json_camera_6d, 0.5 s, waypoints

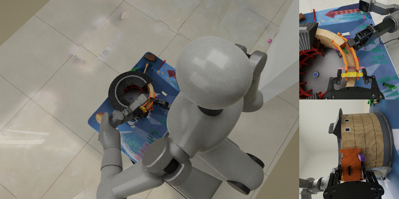R 33 14 1391, -94 -33 10, 0 30 95, 45. L -35 53 1358, 52 -19 84, 65 72 -24, 50. Camera 1431, 0 -30 -95
{"right": {"position": [0.033, 0.014, 1.391], "rotation": [0.342, -0.897, 0.281, -0.005, 0.297, 0.955], "gripper": 0.045}, "left": {"position": [-0.035, 0.053, 1.358], "rotation": [0.555, -0.671, -0.492, 0.652, 0.718, -0.243], "gripper": 0.050}}

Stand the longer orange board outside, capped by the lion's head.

{"right": {"position": [0.033, 0.014, 1.391], "rotation": [0.340, -0.897, 0.282, -0.005, 0.298, 0.955], "gripper": 0.000}, "left": {"position": [-0.038, 0.056, 1.358], "rotation": [0.534, -0.668, -0.518, 0.657, 0.714, -0.244], "gripper": 0.008}}
